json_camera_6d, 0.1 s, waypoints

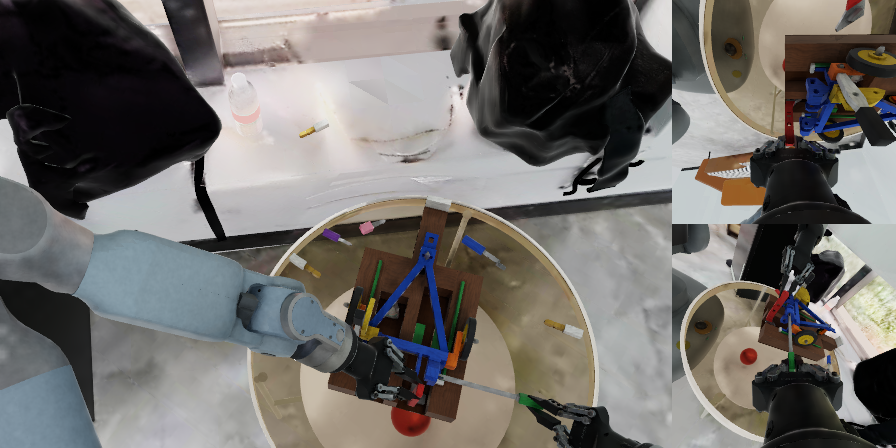R 302 275 1038, -57 -27 78, 22 -96 -17, 13. L 124 253 1023, 68 46 57, 27 -88 39, 19. Camera 1232, 0 -40 -92
{"right": {"position": [0.302, 0.275, 1.038], "rotation": [-0.792, -0.079, -0.606, 0.222, -0.961, -0.166], "gripper": 0.013}, "left": {"position": [0.124, 0.253, 1.023], "rotation": [-0.685, 0.107, 0.721, 0.273, -0.879, 0.390], "gripper": 0.019}}

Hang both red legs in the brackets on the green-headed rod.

{"right": {"position": [0.302, 0.275, 1.038], "rotation": [-0.790, -0.092, -0.607, 0.232, -0.960, -0.155], "gripper": 0.000}, "left": {"position": [0.126, 0.246, 1.025], "rotation": [-0.684, 0.117, 0.720, 0.264, -0.880, 0.394], "gripper": 0.000}}
